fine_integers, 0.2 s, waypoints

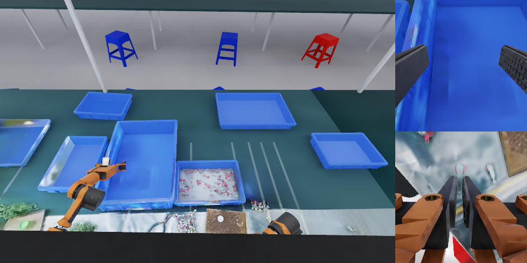R 191 -204 70, 3 3 -100, 87 -49 1, 6. L 559 386 167, 75 0 -66, 0 -100 1, 73. Base. Camera 52 -2 971, 67 -1 -74, 1 -100 2
19117,-20423,6960,-26991,-15823,-627,591,55937,38609,16652,28577,141,12837,7257,0,0,0

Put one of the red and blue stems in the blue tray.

28101,-16077,9425,-26925,-15363,-1474,0,55932,38575,16656,28567,125,12878,7257,-1,0,14
